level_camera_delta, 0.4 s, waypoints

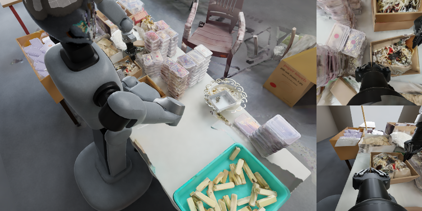R -301 1155 938, -48 62 62, 79 -1 62, 7. L -172 1163 1123, 12 98 -14, -81 1 -58, 6. Camera 1220, 1 84 54, 100 -1 0

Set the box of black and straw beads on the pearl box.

R507391487500500500493 L510393487500501500494
